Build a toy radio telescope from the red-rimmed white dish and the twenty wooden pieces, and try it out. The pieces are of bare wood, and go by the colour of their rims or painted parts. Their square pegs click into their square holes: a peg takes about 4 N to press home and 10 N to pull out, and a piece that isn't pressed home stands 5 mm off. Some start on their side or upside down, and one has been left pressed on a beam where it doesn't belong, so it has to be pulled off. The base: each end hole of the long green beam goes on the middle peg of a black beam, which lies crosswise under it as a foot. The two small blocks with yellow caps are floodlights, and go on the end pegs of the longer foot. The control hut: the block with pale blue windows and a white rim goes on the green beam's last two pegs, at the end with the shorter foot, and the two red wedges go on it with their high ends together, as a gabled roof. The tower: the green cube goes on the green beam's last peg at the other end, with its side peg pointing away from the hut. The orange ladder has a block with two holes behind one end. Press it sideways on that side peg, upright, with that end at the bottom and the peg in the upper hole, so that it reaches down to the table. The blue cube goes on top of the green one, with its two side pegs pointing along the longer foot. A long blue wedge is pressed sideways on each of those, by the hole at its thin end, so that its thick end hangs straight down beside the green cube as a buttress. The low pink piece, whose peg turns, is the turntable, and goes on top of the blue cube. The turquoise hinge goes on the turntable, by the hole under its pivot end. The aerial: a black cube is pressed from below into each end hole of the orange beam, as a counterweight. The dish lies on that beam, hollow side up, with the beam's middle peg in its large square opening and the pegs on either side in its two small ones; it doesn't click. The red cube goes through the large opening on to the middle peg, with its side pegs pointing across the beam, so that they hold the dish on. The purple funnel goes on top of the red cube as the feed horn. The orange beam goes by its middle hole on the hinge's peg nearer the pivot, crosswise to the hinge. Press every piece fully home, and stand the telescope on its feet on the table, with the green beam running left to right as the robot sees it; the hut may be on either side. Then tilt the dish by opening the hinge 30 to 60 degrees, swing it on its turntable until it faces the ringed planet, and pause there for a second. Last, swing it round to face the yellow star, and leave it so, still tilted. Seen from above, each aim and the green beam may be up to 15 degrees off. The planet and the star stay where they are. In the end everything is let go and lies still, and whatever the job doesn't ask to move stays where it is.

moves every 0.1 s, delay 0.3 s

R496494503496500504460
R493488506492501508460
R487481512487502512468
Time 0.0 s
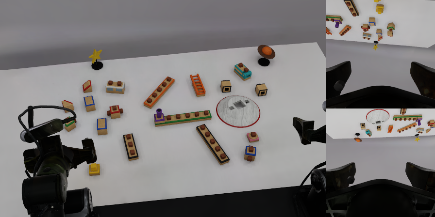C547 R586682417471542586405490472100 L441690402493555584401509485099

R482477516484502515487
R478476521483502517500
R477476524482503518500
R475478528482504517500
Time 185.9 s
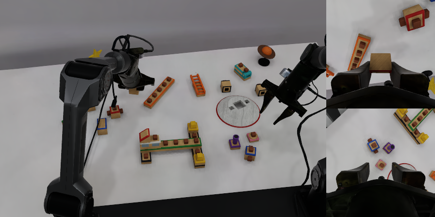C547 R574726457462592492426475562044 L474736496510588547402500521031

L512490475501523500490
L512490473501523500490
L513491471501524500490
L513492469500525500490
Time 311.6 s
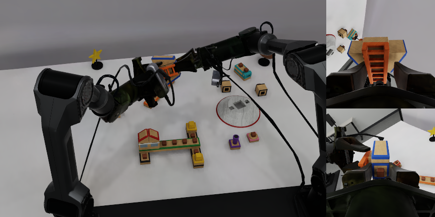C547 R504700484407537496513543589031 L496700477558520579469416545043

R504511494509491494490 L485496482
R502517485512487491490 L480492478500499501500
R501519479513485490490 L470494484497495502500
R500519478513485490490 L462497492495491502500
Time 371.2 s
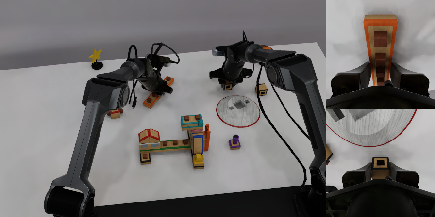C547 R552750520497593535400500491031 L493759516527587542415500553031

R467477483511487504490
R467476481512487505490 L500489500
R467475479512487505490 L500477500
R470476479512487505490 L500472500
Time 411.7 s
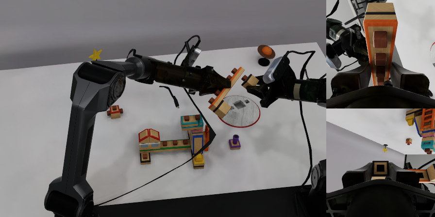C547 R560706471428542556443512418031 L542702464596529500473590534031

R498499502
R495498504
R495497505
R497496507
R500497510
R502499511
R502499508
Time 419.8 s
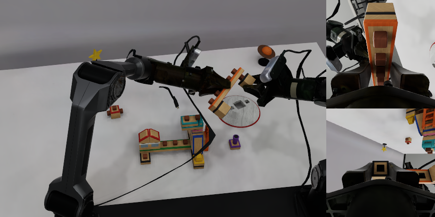C547 R557707472427541555445512417031 L541702463596529500472590533031

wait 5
R499500502
R497499502
R492492504501500502490 L507507488499504501490
R489485506503499503490 L514513475497508502490
R491486505503499503490 L514513476497508502490
R490482504507499505490 L518516468497511503490
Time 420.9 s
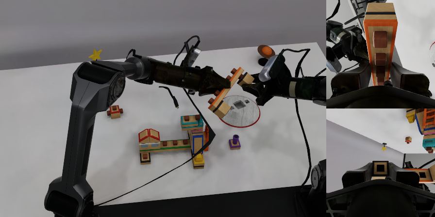C547 R556706473427541555445512418031 L541702464596529500472590533031

R489479503511500507490 L522521460496514503490
R490480502507495507490 L521520460496513503490
R490480502502489507490 L520520460494513503490
R489479501503492502490 L520518460494513503490
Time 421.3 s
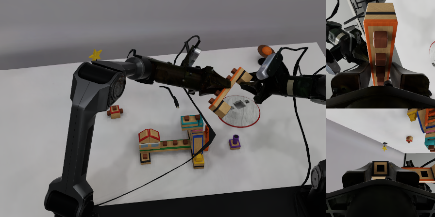C547 R556705474428540557443513419031 L542702464595530501472589535031

R488479500505498498490 L520517459494513502490
R489479499503501503490 L519517459496513502490
R489480500499502509490 L519518459496514502490
R489480499502499509490 L519518459495513502490
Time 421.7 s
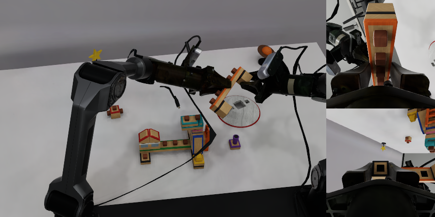C547 R556706474427542554446513417031 L542703464595530501471590533031

R489480499506497508490 L519518459495513502490
R492484498505497506490 L515513467496511502490
R493488498504498505490 L511510474497508501490
R495490498502498505490 L508507479497507501490
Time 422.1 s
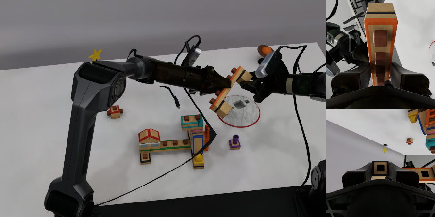C547 R556706474429543555444512418031 L542703464595530501472590534031

R496492498502498504490 L506505482497505501490
R496492498501498504490 L506506482497505501490
R496494497501498504490 L505504485497504500490
R497495496501499504490 L504503488497504500490
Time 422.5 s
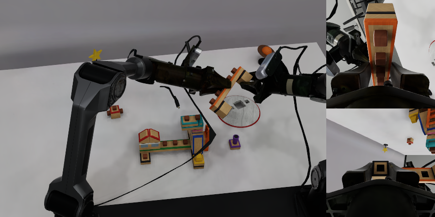C547 R556706474429543555444513418031 L542703464595530501472589534031

R498497495500499503490 L502502490498503500490
R500498495500499503490 L501500492
R501499495 L500499495498501499490
R502500495499499502490 L499498497
R502501495 L498498499
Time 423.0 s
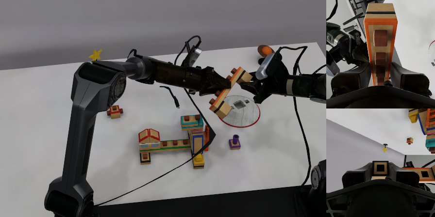C547 R556706474428542555444513418031 L542703464595530500472589535031

R502502496 L498499499
R501502496 L498499499
R501502496 L498499499
R502502496 L498499499
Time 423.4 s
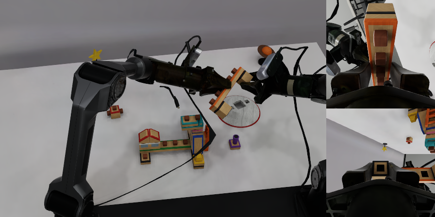C547 R556706474428542555445513418031 L542703464595530500472590534031

R502502496 L499499499
R501502497
R501501498
hold
hold
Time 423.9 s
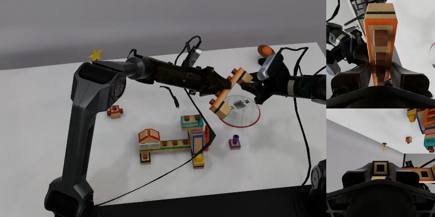C547 R556706473427541555445512417031 L542703463595530499472590533031

hold
hold
R501501500500501500514
R501501500500501500514
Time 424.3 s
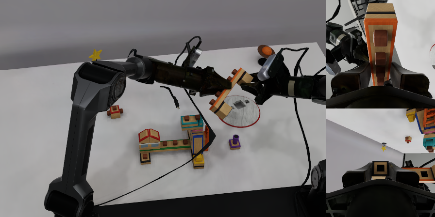C547 R556706473427541554445512417031 L542703463595530499472590533031

R501501500500501500512
R498500500
R497499500 L500502502
R497500499 L500502501
R498500500 L500502501
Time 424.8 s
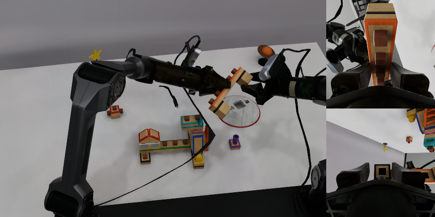C547 R557706473428541555443510418043 L541702463596529498474591533031

R503497496 L494498504501496504490
R508494492 L488495507501494507490
R519491486500500499500 L485487504502491513490
R527489483499501499500 L485482500501489518490
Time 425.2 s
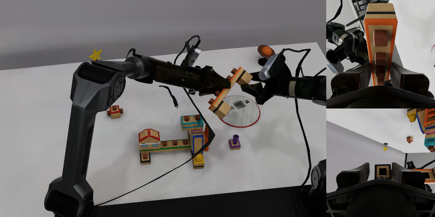C547 R557706473428541556443510418043 L541702463596529499473590534031

R525502494496504498500 L487485498501488519490
R520517507494508497500 L490490495500488518490
R517524515493510497500 L492496495500489516490
R518531522493512496500 L490500496500488518490
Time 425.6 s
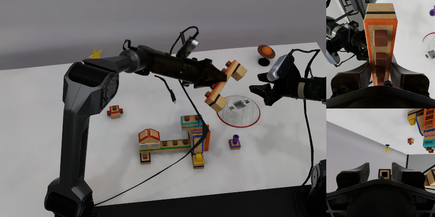C547 R565705470431544558440510420043 L537695464590543509456583534031

R517532525493513495500 L489502497501487520490
R511521519496509496500 L488504498502485521490
R506508512499504498500 L488502499504484521490
R502499507 L488502501505484521490
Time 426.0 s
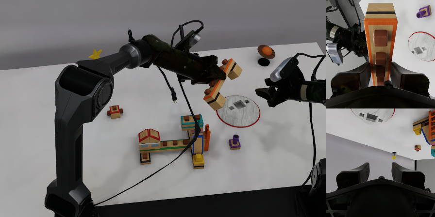C547 R570715475440552561431505428043 L535693461578560517438572530031

R500497505 L488501501505484520490
R500497504 L487502502506484520490
R500498503 L487504500505484520490
R500498502 L487507499505485521490
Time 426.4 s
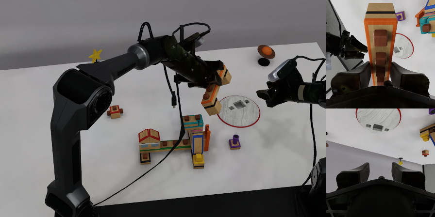C547 R572717477444554562428505431043 L531695459557577529418553521031

R499498501 L487510498505485521490
R499498500 L488519498504485521490
L487526498504485522490
L488532499504486520490
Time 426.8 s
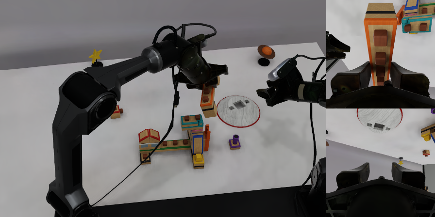C547 R572717478444554563428506431043 L528696458533586540406531510031

L489533500504488518490
L492530500504490514490
L495519502504494509490
L497516502503496505490
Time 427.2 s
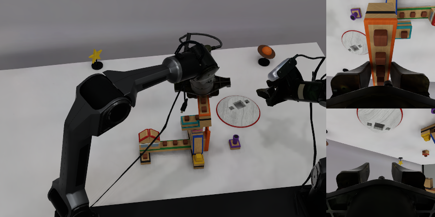C547 R572717478443554562429506430043 L524705456506589545400509497031

L498515503502498503490
L498517502502498502490
L499518501
L501516502
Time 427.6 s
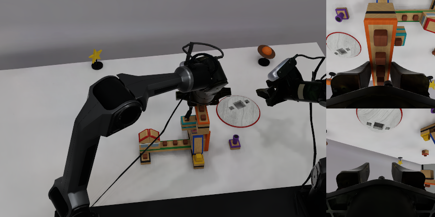C547 R571717478443553562429506430043 L523710456498588547400502492031

L502514502
L502513502502501501490
L502514502
L502512502
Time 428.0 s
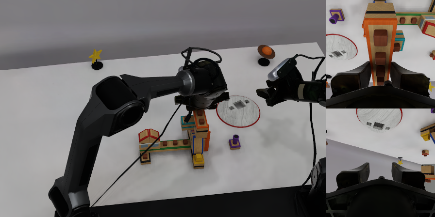C547 R571717478443553562429506430043 L522714456496588547401500490031

L502509502
L502507501
L502505501
L502505501
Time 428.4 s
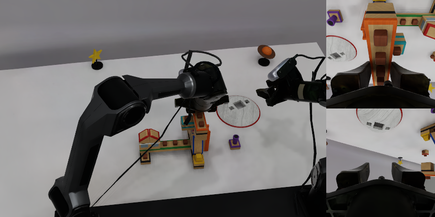C547 R571717478443553562429506430043 L522717456495588547400500490031

L502505502
L501504501
L501503501
hold
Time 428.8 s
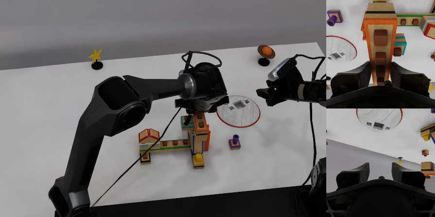C547 R571717478443553562429506430043 L522717456495588548400500490031

hold
hold
hold
L500502499500498500490
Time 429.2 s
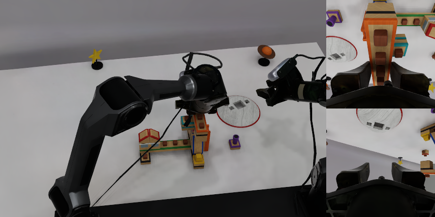C547 R571717478443553562429506430043 L522718456495587548400499491031

L500504498
L500504498
L499503499
L499502500
hold
L499502500
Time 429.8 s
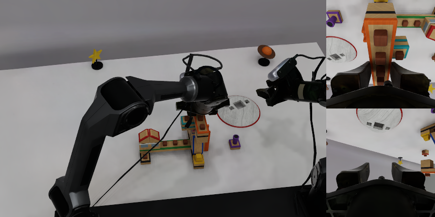C547 R571717478443553562429506430043 L522719456494587549401500489031

L499503500
L499503500
L499503500
L499503500
L499504499
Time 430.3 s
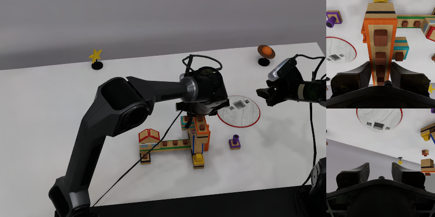C547 R571717478443553562429506430043 L522720456494587548401499489031

L499503499
L499503499
L498503498
L498503498
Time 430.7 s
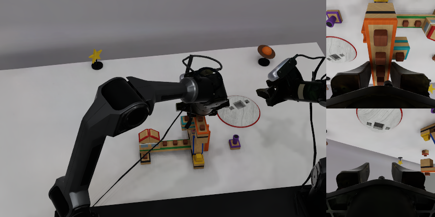C547 R571717478443553562429506430043 L522720456495587549401500489031

L499503499
L499503499
L499503499
L499503499
L499503499
L499503499
L499502499
L499502499
L499502499
L499502499
L499502499
L499502499
L499502499
L499502499
L499502499
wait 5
L499496499
L499490499
L500492499
L500495500
L500495500
L500495501
L500496501
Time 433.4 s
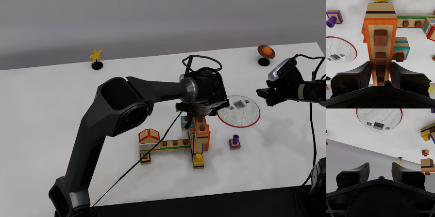C547 R571717478443553562429506430043 L522720456495587549401500490031

L500496501
L500497501
L500498501
L500499500
hold
L500500500
L500501499
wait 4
L500497500
L500493500
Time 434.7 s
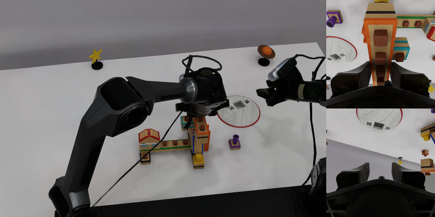C547 R571717478443553562429506430043 L522720456495587549401501489031

L501489501
L501485503
L501489503
L503490505
L503487506503499499490
L503487506503499498490
L503487506503500499490
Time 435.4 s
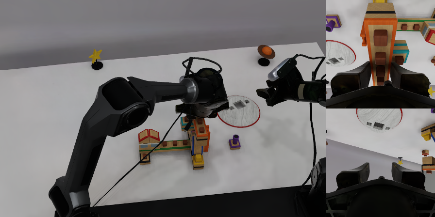C547 R571717478443553562429506430043 L522721455494588547401499489031

L503487506503500499490
L503486506503500499490
L503487505503500498490
L503487505503500498490
L503488505503500498490
L502489504
L502491504
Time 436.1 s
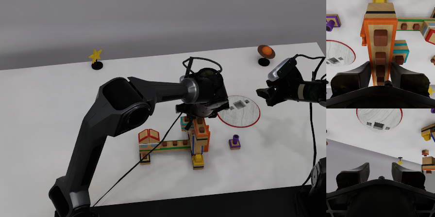C547 R571717478443553562429506430043 L522721455493588547401498489031

L502492504
L502494503
L501497502
hold
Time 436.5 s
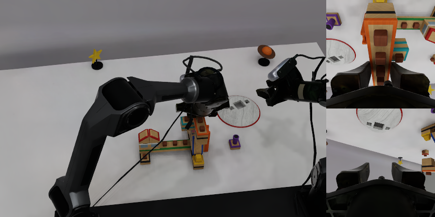C547 R571717478443553562429506430043 L522719455494587548401499489031

hold
hold
L498502498499499500490
L497503498499498500490
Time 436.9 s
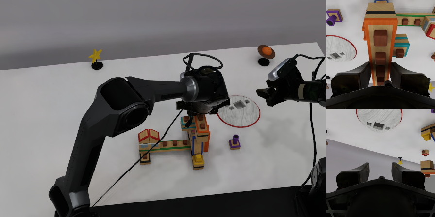C547 R571717478443553562429506430043 L522718456494587549401500489031

L497503498
L497504498
L498504498
L498505497
L497506497
L497506498
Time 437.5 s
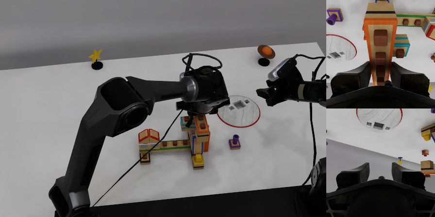C547 R571717478443553562429506430043 L522718456494587549401500488031

L498506498
L498506498
L498507498
L498507498
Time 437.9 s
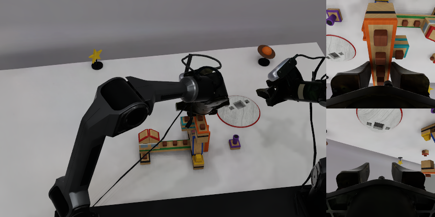C547 R571717478443553562429506430043 L522719456494587549401500487031

L499506498
L499505499
L499505499
L499505499
L499505499
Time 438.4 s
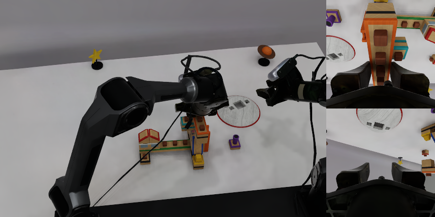C547 R571717478443553562429506430043 L522720455494587549401500487031

L500504499
L500503500
L499503499
L499503499
L499502499
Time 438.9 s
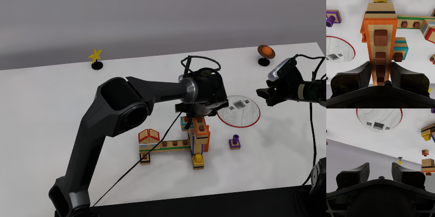C547 R571717478443553562429506430043 L522720455494587549401500487031

L499502499
L499502499
L499502499
L499502499
L499502499
L500502499
L500496499
L501491499
L501493499
L501496500
L501496500
L501496500
L501497500
L501497500
L501498500
L501499500
hold
L501500500
L501501500
L501502499
L501502500
hold
hold
hold
L500502499
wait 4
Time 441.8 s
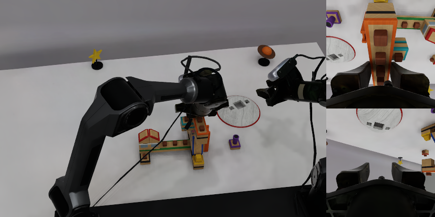C547 R571717478443553562429506430043 L522720455494587549401500487031

L500497500
L500493500
L500489502
L502486503
L502489503
L502493503
L501495503
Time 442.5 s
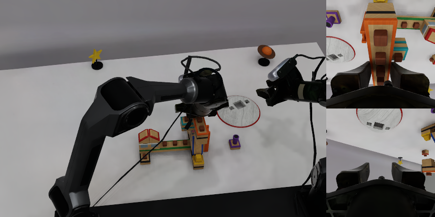C547 R571717478443553562429506430043 L522720455493587548401499487031

L501494503
L502493503
L502493503
L501493503
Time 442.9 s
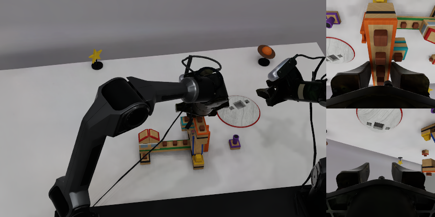C547 R571717478443553562429506430043 L522720455493587548401499487031

L502493503
L502493503
L502494502
L501495501
L500497501
L500498501
hold
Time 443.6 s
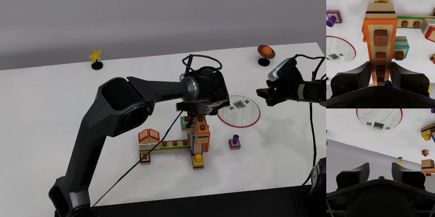C547 R571717478443553562429506430043 L522719455494587548401500487031

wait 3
L500501499
L499503498
L499504498
L499504498
L498505498
L498505499
L498505499
L499506499
L499507499
L499506499
L500506499
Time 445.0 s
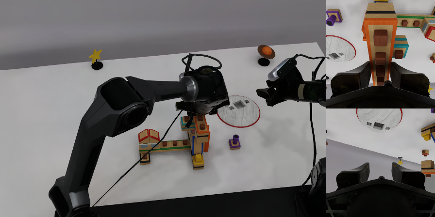C547 R571717478443553562429506430043 L522719455493587548401500487031

L499506500
L500505500
L500504500
L500504500
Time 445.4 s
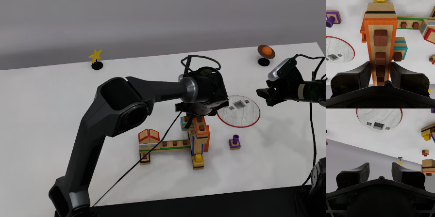C547 R571717478443553562429506430043 L522720455493587548401500487031

L500504500
L500503500
L500503500
L500503500
L500503499
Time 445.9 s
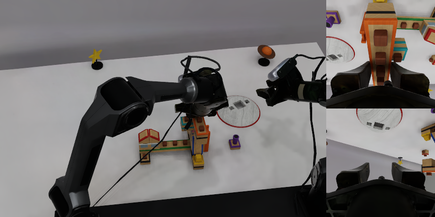C547 R571717478443553562429506430043 L521720455493587549401500487031

L500503499
L500503499
L500503499
L500502499
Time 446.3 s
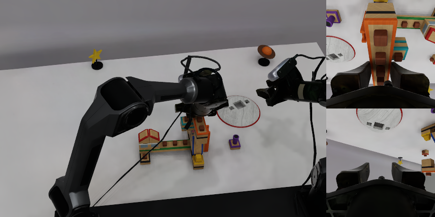C547 R571717478443553562429506430043 L522720455494587549401500487031

L500502499
L500502499
L500502499
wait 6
L500496501
L501490502
L501493502
L501495501
L501496501
L501496502
L501496502
L501497501
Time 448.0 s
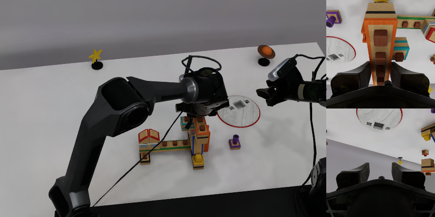C547 R571717478443553562429506430043 L522720455494587549401500487031

L500498501
L500498501
L500499501
L500500501
L499501501
L499502500
L499501500
L499501500
L499502500
L499501500
L499501500
L499501500
L499501500
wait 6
L499497500
L500493501
L499489501
L499486501
L500489501
L500493501
